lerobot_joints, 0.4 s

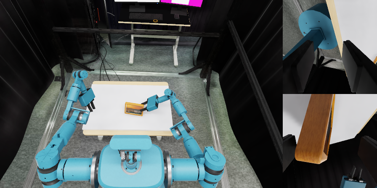R joints 154 -97 53 28 81 -73 -60, 599 -66 109, -3 80 -60, -95 16 26, 71. L joints -147 -91 103 -51 -40 130 -103, 512 334 219, -47 -29 -83, 87 -29 -39, 32. Camera -182 -21 1433, 57 -2 -82, 0 -100 3
{"right_j1.pos": 153.8, "right_j2.pos": -96.8, "right_j3.pos": 53.2, "right_j4.pos": 27.9, "right_j5.pos": 81.4, "right_j6.pos": -72.6, "right_j7.pos": -60.2, "right_grip.pos": 98, "left_j1.pos": -147.3, "left_j2.pos": -91.3, "left_j3.pos": 103.3, "left_j4.pos": -51.5, "left_j5.pos": -40.4, "left_j6.pos": 129.8, "left_j7.pos": -103.2, "left_grip.pos": 44}

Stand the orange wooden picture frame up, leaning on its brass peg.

{"right_j1.pos": 155.6, "right_j2.pos": -94.7, "right_j3.pos": 53.5, "right_j4.pos": 31.3, "right_j5.pos": 81.8, "right_j6.pos": -75.6, "right_j7.pos": -56.9, "right_grip.pos": 100, "left_j1.pos": -147.0, "left_j2.pos": -91.8, "left_j3.pos": 103.2, "left_j4.pos": -52.2, "left_j5.pos": -40.3, "left_j6.pos": 129.7, "left_j7.pos": -103.7, "left_grip.pos": 45}
